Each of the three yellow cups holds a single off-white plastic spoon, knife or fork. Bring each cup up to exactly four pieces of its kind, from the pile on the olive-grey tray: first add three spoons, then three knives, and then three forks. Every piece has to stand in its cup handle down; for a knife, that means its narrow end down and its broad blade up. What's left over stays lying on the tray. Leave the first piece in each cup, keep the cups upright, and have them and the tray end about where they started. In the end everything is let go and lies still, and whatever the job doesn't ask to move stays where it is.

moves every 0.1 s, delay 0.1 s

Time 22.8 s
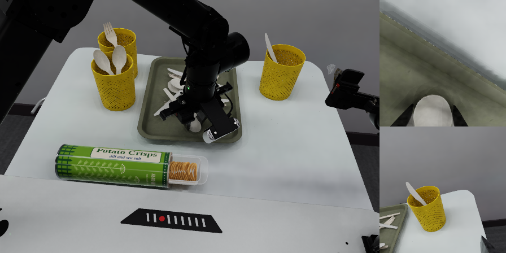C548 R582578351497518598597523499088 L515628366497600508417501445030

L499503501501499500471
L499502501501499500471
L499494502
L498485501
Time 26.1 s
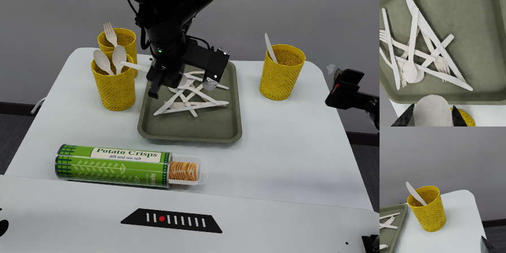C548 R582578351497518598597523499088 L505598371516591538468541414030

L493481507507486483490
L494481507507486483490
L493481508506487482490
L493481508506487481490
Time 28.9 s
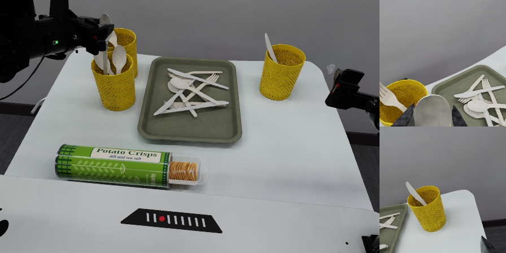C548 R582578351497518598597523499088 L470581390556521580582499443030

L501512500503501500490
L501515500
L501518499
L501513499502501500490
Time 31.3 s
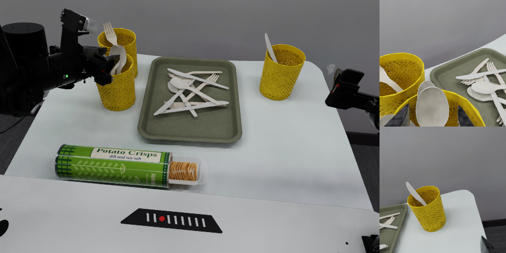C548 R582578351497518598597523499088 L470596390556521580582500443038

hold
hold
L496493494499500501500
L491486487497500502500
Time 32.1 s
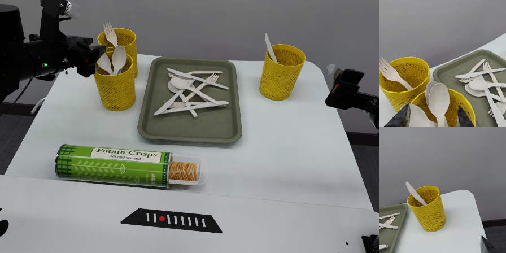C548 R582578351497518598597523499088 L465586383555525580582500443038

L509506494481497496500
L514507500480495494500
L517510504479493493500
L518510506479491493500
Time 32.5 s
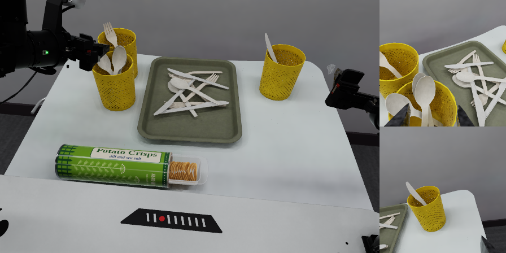C548 R582578351497518598597523499088 L468587381554539574583485447038

L519511507479490493500
L519512507479490493500
L519511507479490494500
L519511507479489494500
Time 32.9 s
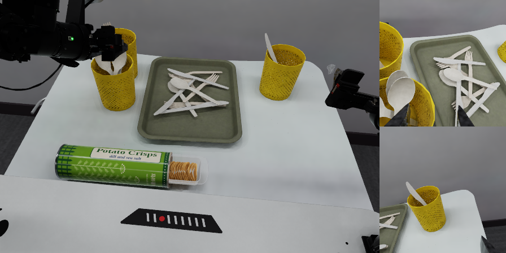C548 R582578351497518598597523499088 L477590383551552568586467461038

L519511506480489495500
L518511506480488495500
L517511506480488496500
L517511505480487496500
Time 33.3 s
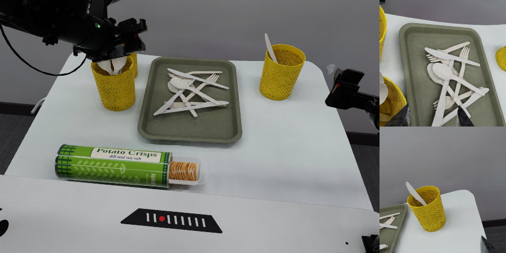C548 R582578351497518598597523499088 L485593386547565560587454481038

L516512504480487496500
L516512504481486497500
L515511504481486498500
L515511504481486498500
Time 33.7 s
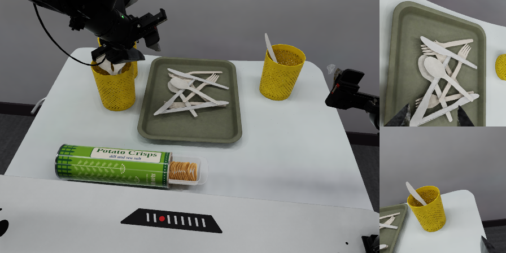C548 R582578351497518598597523499088 L492597388542575550586448505038

L514512503481485499500
L513512502482485499500
L513512502482485500500
L513512502482484501500
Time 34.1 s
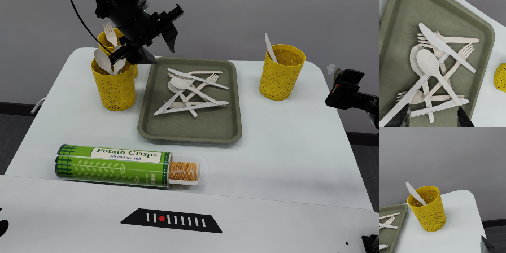C548 R582578351497518598597523499088 L499600390537584539581450530038

L512512501482484501500
L512512500482484502500
L510512501483484503500
L509511500484485503500
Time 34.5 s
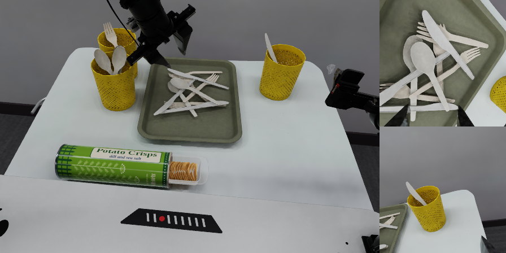C548 R582578351497518598597523499088 L505604392531591527574459553038

L504508498489489503500
L503507497491490503500
L504506498491491503500
L504506498491491503500
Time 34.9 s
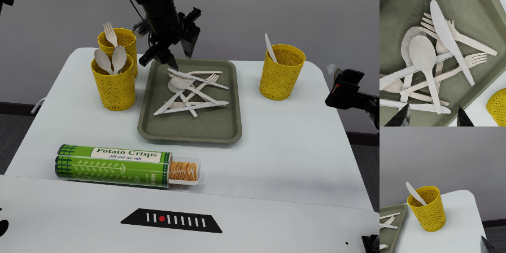C548 R582578351497518598597523499088 L509607392526595519567468567038

L501506497493493503500
L502505497493493503500
L503505498493493503500
L503505497493493503500
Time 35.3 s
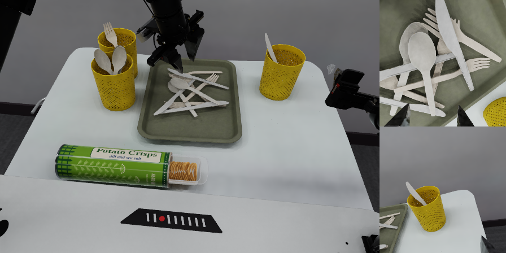C548 R582578351497518598597523499088 L511609393523596514561474575038

L500503496495495502500
L498501496497498502500
L499500497
L499500497
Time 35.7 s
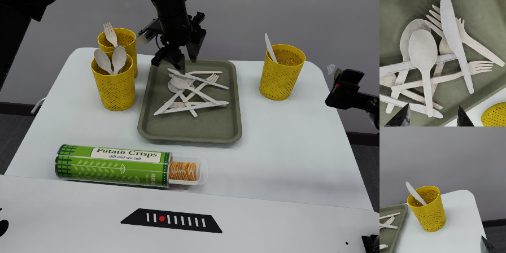C548 R582578351497518598597523499088 L512609393522597511558478578038

L498501496
L498501496
L499500497
L499500498
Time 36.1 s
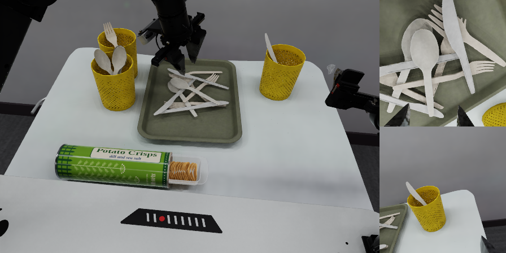C548 R582578351497518598597523499088 L511610392521597510558479579038

hold
hold
hold
L499509500498500498485
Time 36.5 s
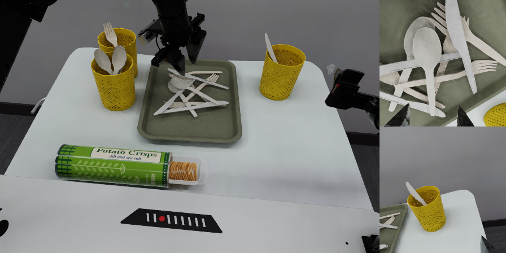C548 R582578351497518598597523499088 L511610392521597509558480579038

L499519500497501495485
L502528500496502494491
L503531501496502494500
L505527501498502495500
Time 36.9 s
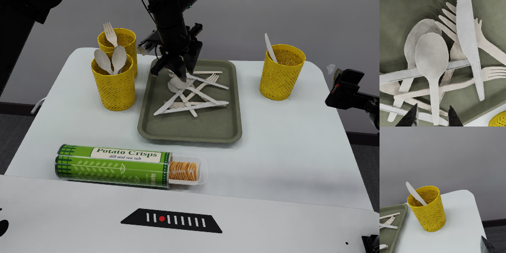C548 R582578351497518598597523499088 L511615391524597506558481579024

L507522501499502496500
L506515502
L505511501
L504505501
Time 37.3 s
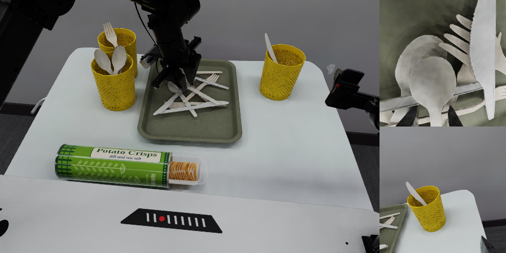C548 R582578351497518598597523499088 L512625392527596504557481580024

L503502500
L503501499
L503500500
L503500500500501499476
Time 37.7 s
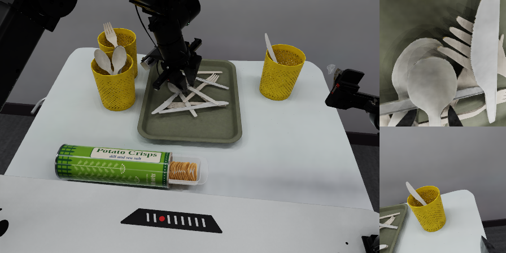C548 R582578351497518598597523499088 L513625392528596504557480580024

L502501500500501500476
L501501500500500500490
L500500499500500500491
L500500499500500500491
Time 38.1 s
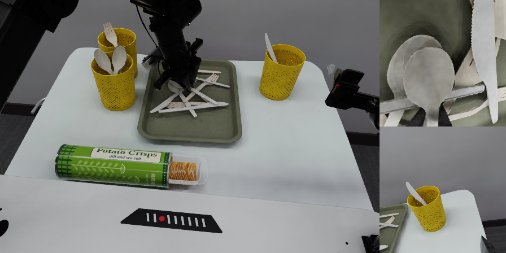C548 R582578351497518598597523499088 L513625392528596504558480579010

L499500499500500500491
L499491499
L499482499
L496470500504503500491
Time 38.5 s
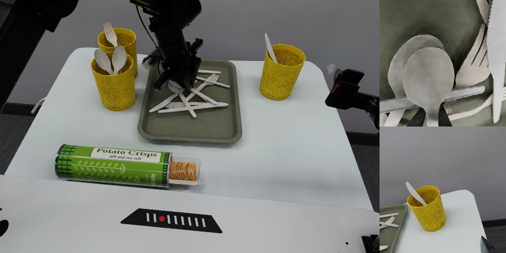C548 R582578351497518598597523499088 L513625392528596503558480579010

L496460502510507500491
L493464502514510501491
L492471501516512501491
L492477502516512502491
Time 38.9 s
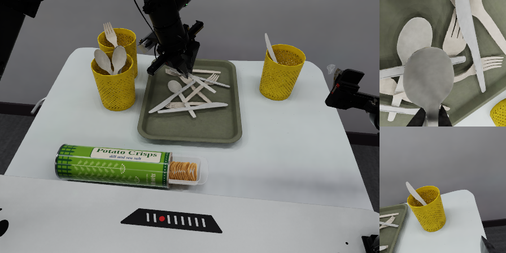C548 R582578351497518598597523499088 L511613391529595511565473571010

L493478504516511502491
L495481504514509501491
L496483504512508501491
L498489504508505501491
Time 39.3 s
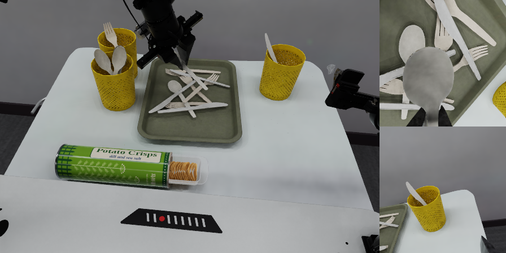C548 R582578351497518598597523499088 L508607391530593522574463557010

L500493504505502501491
L500496503
L499496503
L499496503
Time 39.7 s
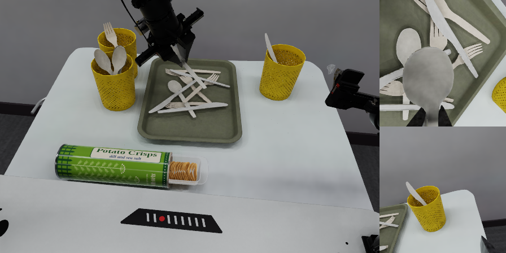C548 R582578351497518598597523499088 L508606391530592524576462553010

L499496503
L500496502
L500498502
hold
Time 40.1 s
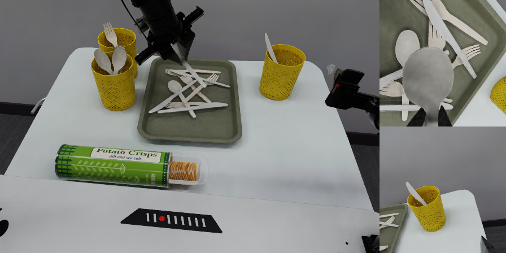C548 R582578351497518598597523499088 L508605392530592526576461552010

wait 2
L497495500504503500491
L494491500507506501491
L491486500512509503491
L489485500515511504491
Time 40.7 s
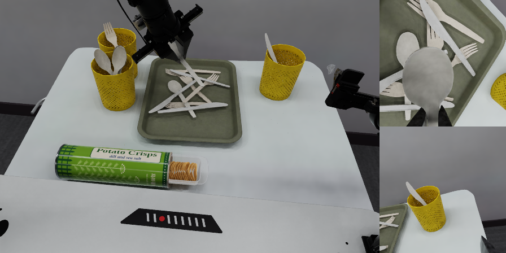C548 R582578351497518598597523499088 L507603391530591530579459546010

L487484500516512505491
L487483501517513506491
L486483501517513506491
L485483502517512507491
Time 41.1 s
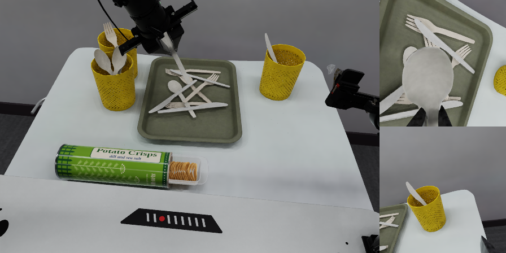C548 R582578351497518598597523499088 L502596391531585542586456525010

L484482502517511507491
L483482501517511508491
L481483501517511508491
L480483501517511509491
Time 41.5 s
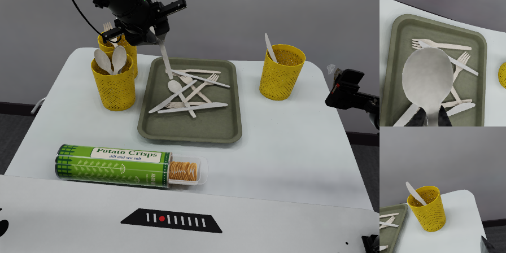C548 R582578351497518598597523499088 L495590391531578555592461503010

L479483500517511509491
L478482500517510509491
L476482500517510510491
L475482500517509511491
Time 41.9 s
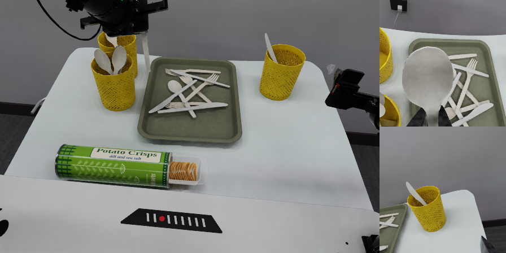C548 R582578351497518598597523499088 L486583390531568566595472484010

L475483499516509511491
L475484499516508510491
L479491499513507509491
L483496499511507508491
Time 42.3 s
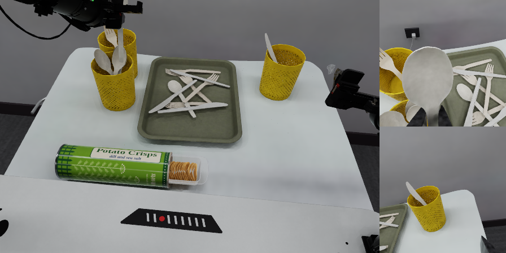C548 R582578351497518598597523499088 L475577390529558576595489471010

L489507499508506506491
L492514499506505504491
L497525499503503502491
L499531500
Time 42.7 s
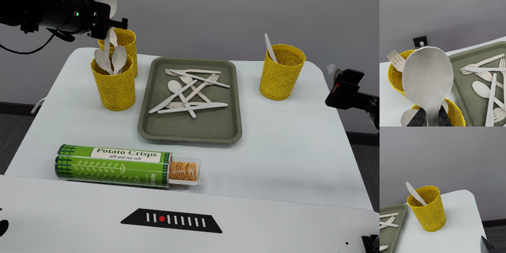C548 R582578351497518598597523499088 L470581389529554579594500466010

L501526500500501500491
L502520501
L502518502
L502519501500501500491
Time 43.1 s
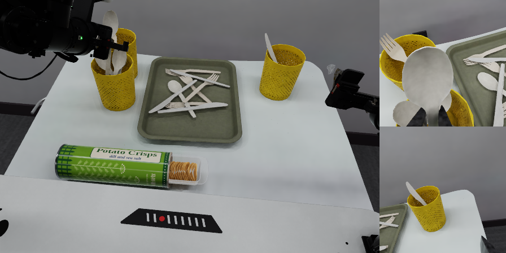C548 R582578351497518598597523499088 L469591388529554579594501465010

L502515501
L502511501
L501509500
L501508500499501499491
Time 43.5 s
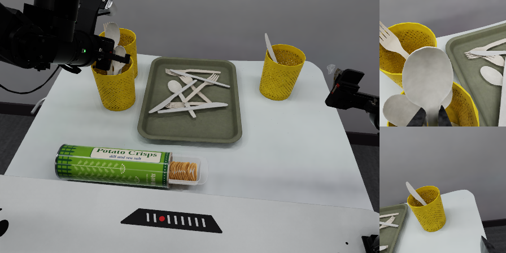C548 R582578351497518598597523499088 L469596388529555578594501465010

L501509500
L502510500
L502509500
L502508500
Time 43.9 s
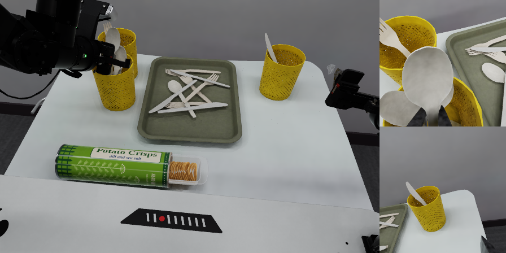C548 R582578351497518598597523499088 L469599388529556578594501465010

L502504500
L502502500
L502502500
L502502500
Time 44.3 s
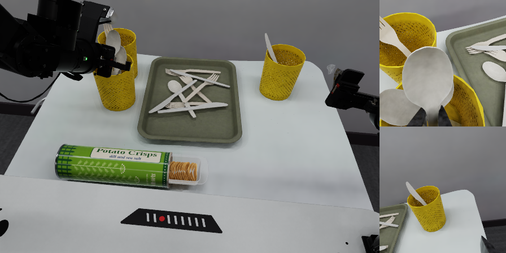C548 R582578351497518598597523499088 L469600388529555578594501465010

L502502500
hold
hold
hold
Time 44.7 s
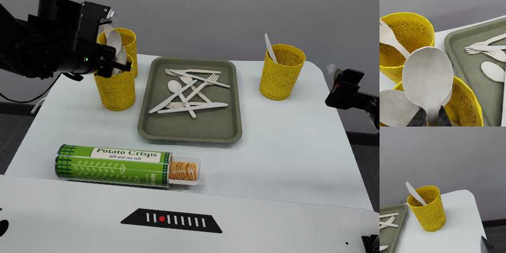C548 R582578351497518598597523499088 L469600388530555578593500464010

hold
R493504504495500504460 L500500500500500500527
R486507507491501508460 L500500500500500500527
R482506511488503511464 L500500500500500500520
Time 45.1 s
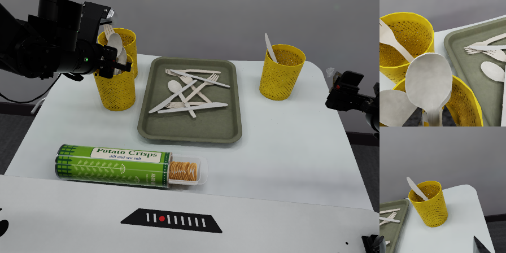C548 R580580351495524597597525499065 L469601388530555578593500464024

R481505513487506513483
R480507514486507514494
R480507513486507514500
R479508513486508514500
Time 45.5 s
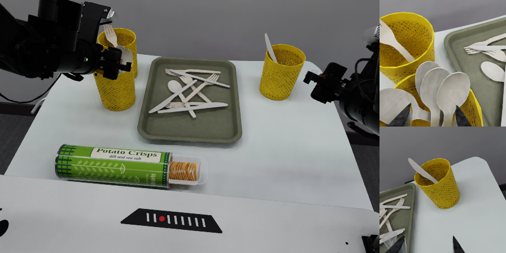C548 R572584355494543590592537488039 L469601388530555578593500464035

R478509512485508513500
R479511512484508513500 L497492494498500501500
R479513511483509512500 L495483488497500501500
R480512508485508510500 L493475482496500502500
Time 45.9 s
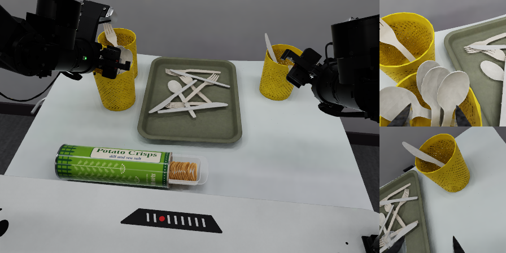C548 R563588360493559580584547472039 L469598387530556577593500464035

R482511506486507509500 L492474478494500502500
R486509505488506508500 L492476479494500503500
R486509505488506507500 L492478476493500503500
R486509505488506506500 L490478473493500503500
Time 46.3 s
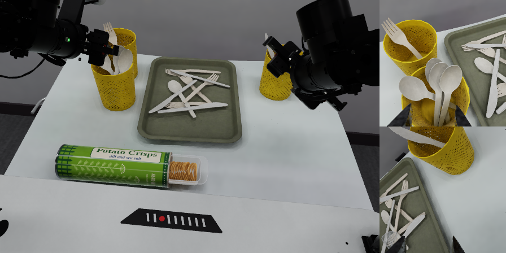C548 R556592364492571570575550457039 L466587380529560575593500464035

R486510504488506506500 L489476472493499503500
R491507501492504504500 L492486481494499503500
R490507502491505504500 L491487480494499503500
R487508505489506504500 L490484474493500503500
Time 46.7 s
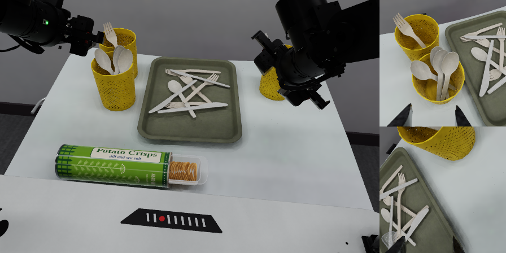C548 R551594366491579561568550447039 L462579372527565571593500464035

R486509504488507505500 L489479473494500503500
R484511504486508505500 L489482473493500503500
R480512506483509506500 L489483472493500503500
R478514506481511506500 L493490481495500502500
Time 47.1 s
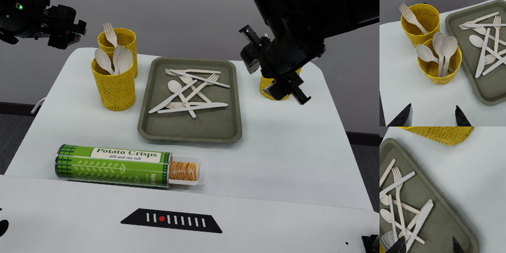C548 R544597370490586550560545434039 L459571363525570567593501464035

R478514505481512505500 L497498491497500501500
R479514504481512504500 L499502497
R479514504480512504500
R480513504480512503500
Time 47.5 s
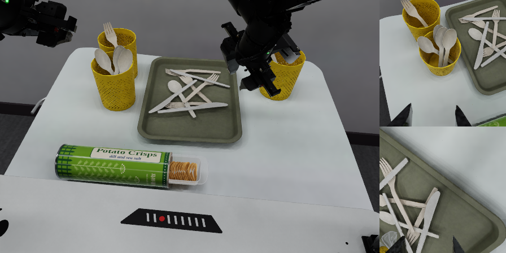C548 R534602375489594531546533417039 L457570360524572565593501464035

R483512502481511502500
R490508498487508501500
R493507497489507500500
R492505500489506500500
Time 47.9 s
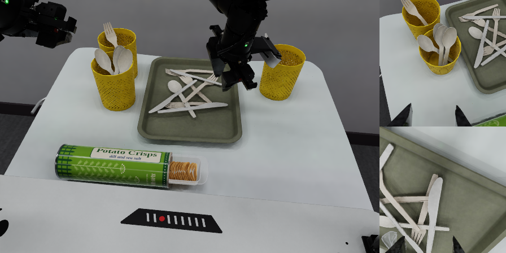C548 R527606377487598514535518408039 L457570360524572564593501464035

R492505500490506500500
R495505497491505499500
R499503496494503499500
R499502496494503499500
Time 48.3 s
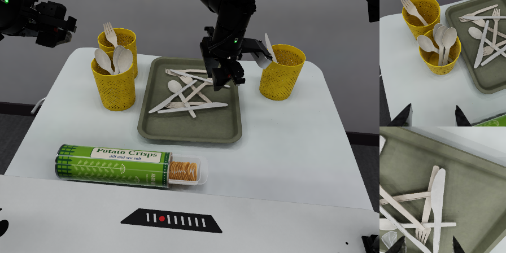C548 R524608379486599506528510405039 L457570360524572565593501464035

R498501498494503499500
R497503498493504499500
R497503497493504499500
R499502496494503499500
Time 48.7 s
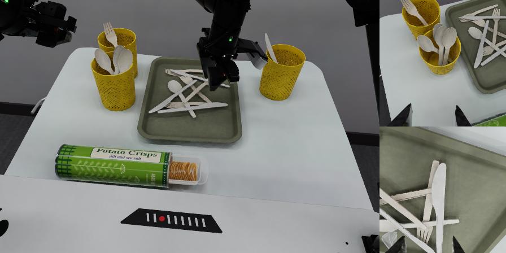C548 R521609380486599501525504403039 L457570360524572564593501464035

R501500496496501499500
R503500496497501498500
R503500496
R504499495
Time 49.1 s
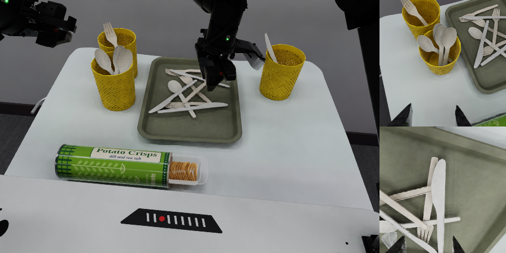C548 R521609380486599498523502403039 L457570360524572565593501464035

R504499496
R503499497
R502499498
hold
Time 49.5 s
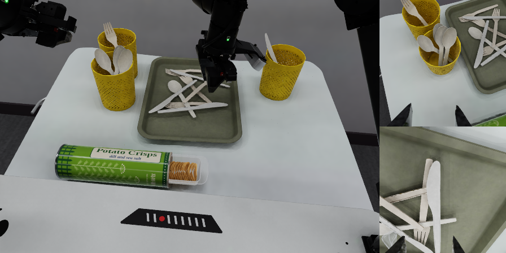C548 R521610379487599497523500403039 L457570360524572564593501464035

hold
hold
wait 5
R500509501500500503489
R501518502499500506489
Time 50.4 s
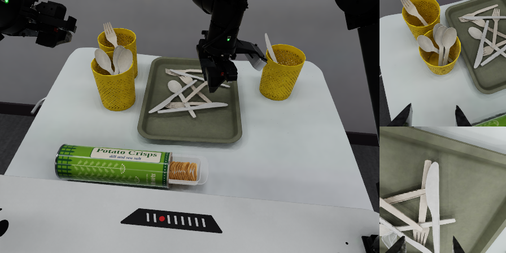C548 R522610379487599496523499403037 L457570360524572564593501464035

R499525503499499508493
R497528504500499508500
R494528501500499506500
R493524501500499504500
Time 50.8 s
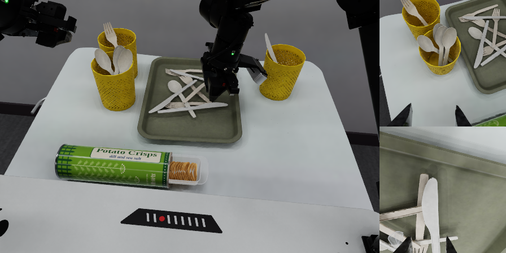C548 R522618379481598496521500402028 L457570360524572565593501464035

R494517502
R495513501
R497508500
R498505499
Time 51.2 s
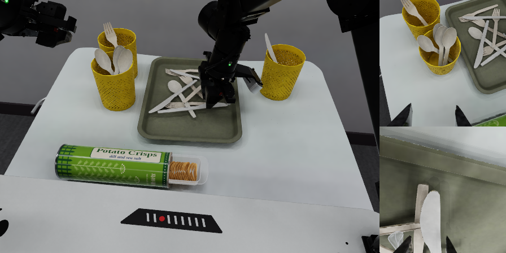C548 R521623380479598497522501402028 L457570360524572564593501464035

R498504499
R498504499
R498503499499499501471
R498503499499499501471
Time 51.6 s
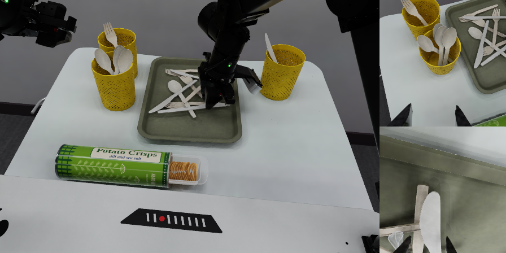C548 R521624380478598496522501402022 L457570360524572564593501464035

R499502500499500501485
R499502500500500500485
R500502500500500500485
R500493500
